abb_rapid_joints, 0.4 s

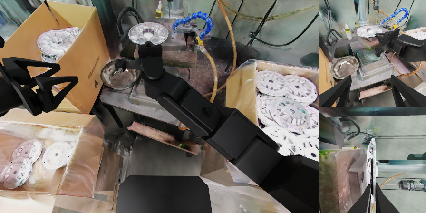R joints -30 1 50 -94 62 23 49, 631 65 365, 99 14 -4, 4 0 100, 6. L joints -11 -43 17 134 60 -12 -51, 438 241 433, 76 -54 -35, -58 -81 -1, 63. Torso joints 33. Base. Camera 218 25 668, 51 0 -86, 1 -100 0
T_ROB_R: MoveAbsJ [-30.3,1.1,50.5,-93.6,62.3,22.6,48.7], vmax, fine, tool0;
T_ROB_R: g_MoveTo 6.0;
T_ROB_L: MoveAbsJ [-11.4,-42.9,16.5,134.2,60.0,-11.8,-51.1], vmax, fine, tool0;
T_ROB_L: g_MoveTo 62.7;
Set_torso [33.2];
Set_base [0.0,0.0,0.0];

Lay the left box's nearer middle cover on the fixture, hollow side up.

T_ROB_R: MoveAbsJ [-30.4,1.1,50.5,-93.5,62.3,22.4,48.7], vmax, fine, tool0;
T_ROB_R: g_MoveTo 19.8;
T_ROB_L: g_MoveTo 63.9;
